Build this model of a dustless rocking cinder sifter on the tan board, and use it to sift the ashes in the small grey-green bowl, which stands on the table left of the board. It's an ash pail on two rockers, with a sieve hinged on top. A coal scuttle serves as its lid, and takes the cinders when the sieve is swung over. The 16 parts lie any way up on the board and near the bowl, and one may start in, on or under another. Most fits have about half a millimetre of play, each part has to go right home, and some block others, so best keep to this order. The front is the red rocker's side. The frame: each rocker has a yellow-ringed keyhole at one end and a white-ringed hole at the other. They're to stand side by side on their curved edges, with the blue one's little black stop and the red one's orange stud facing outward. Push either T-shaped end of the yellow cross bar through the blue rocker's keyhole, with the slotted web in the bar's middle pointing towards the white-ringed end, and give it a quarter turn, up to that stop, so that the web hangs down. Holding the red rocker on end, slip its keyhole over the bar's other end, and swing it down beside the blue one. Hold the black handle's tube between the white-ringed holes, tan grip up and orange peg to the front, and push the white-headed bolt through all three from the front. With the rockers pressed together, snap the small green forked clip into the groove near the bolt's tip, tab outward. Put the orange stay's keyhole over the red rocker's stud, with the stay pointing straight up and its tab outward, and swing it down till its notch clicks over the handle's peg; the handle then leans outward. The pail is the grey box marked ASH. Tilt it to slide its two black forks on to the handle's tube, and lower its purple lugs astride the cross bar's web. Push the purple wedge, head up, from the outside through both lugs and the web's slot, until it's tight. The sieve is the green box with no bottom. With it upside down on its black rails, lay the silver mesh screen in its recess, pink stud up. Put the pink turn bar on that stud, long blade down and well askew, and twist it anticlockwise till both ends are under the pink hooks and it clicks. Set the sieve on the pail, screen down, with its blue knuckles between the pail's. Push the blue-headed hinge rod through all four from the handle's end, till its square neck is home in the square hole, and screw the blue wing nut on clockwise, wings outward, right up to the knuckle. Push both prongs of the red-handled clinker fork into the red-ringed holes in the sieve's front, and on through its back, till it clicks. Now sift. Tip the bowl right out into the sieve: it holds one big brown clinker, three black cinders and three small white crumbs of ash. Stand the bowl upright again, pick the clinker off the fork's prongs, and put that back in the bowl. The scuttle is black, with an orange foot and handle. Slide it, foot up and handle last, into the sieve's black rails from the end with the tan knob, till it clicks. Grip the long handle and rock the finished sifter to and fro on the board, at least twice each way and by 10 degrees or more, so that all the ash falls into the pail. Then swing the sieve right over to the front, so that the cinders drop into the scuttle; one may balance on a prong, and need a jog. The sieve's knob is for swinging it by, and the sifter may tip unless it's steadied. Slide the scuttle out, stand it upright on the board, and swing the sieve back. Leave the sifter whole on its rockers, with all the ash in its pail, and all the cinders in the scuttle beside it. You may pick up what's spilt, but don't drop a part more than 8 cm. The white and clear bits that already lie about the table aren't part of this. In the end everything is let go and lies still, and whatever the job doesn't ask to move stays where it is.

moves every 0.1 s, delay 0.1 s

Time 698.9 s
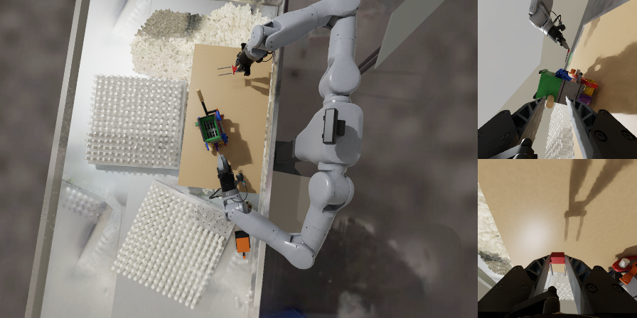C586 R496755374455589495511500401022e595700407 L476745274473501596534594508035e561726175

R503477432500493502490 L484497491509499472500
R503479431500493502490 L488499494506499479500
R503481430500493502490 L491499496504499486500
R503483429500493503490 L495499499502499494500
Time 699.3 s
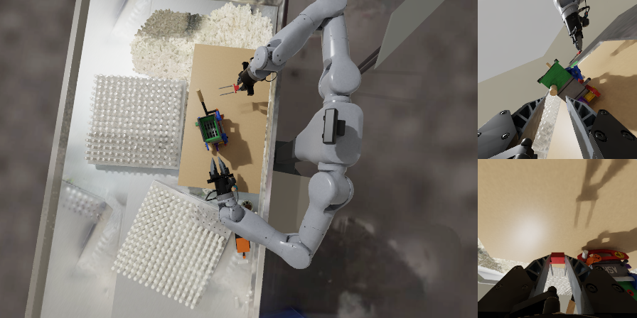C586 R498747347455589492517500402022e581698406 L471744271472500596566573519035e558725176

R504485429500493503490 L497499500
R505490434501493502490e446474476 L498499500
R504493440501494501490e451469472
R502495457501495502490
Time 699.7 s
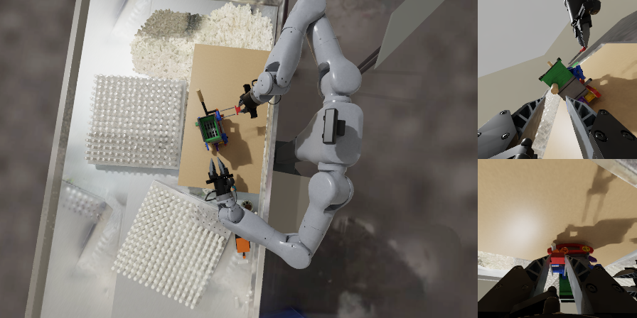C586 R499743321454588488524499403022e560693400 L471745270472501596568571519035e558725176

R501497470501496502490
R501499486
R500499495e497492496
R498499500e501493499
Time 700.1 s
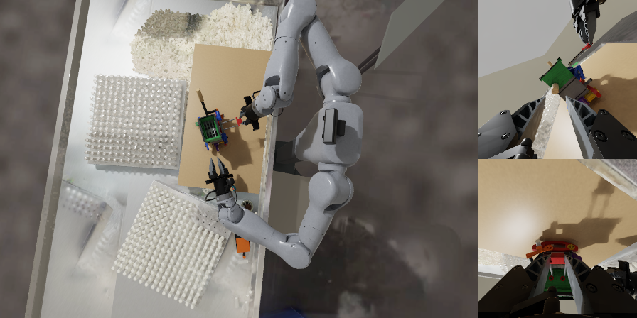C586 R500742311453587487528501404022e551688393 L470744270472500596568571520035e557725176

R498498500
hold
hold
hold
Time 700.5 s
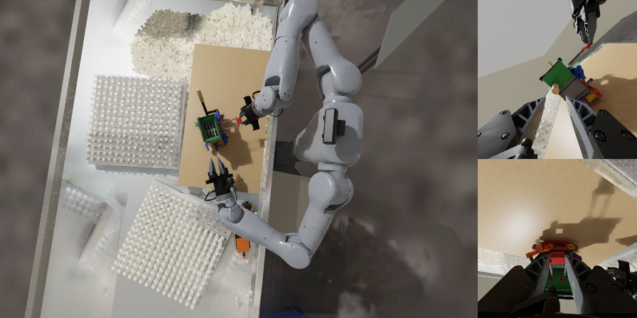C586 R500742311453587487528501404022e551686393 L470744270472500596568571520035e557725176

L497500511
L493499522
L493497527
L494497526
L496499519
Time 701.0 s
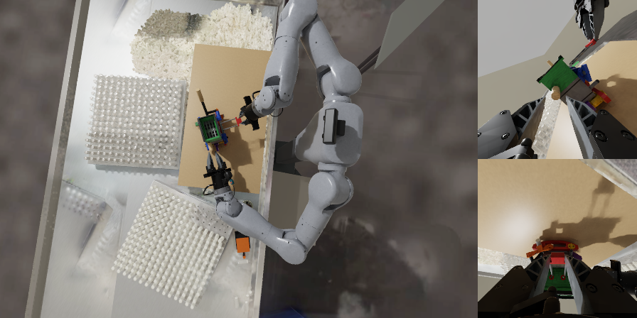C586 R500742311453587487528501404022e551686393 L468744278471501596568571520035e554729179

L497499513
L498500506
L500499502
hold
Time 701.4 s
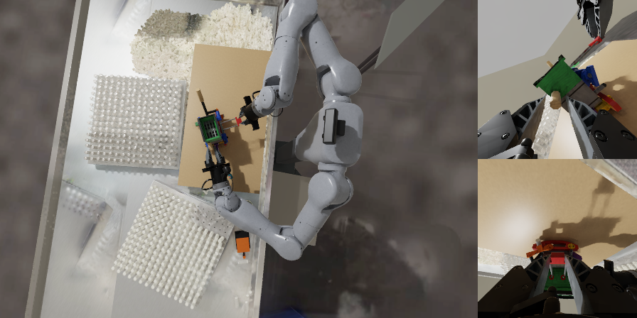C586 R500742311453587487528501404022e551686393 L467744283472500596568571520035e552731182

hold
L500500500499500500465
L500500500499500500465
L501500500500500500479
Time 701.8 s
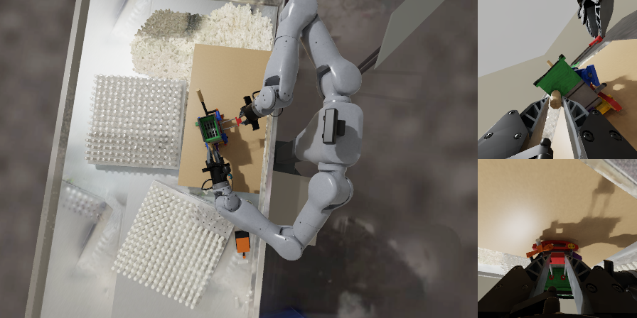C586 R500742311453587487528501404022e551686393 L466744283471500596568571520019e552731182

L501500500500500500484
L501500500500500500484
L501500500500500500484
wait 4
R494501500
R489501500500501501490
R492501500
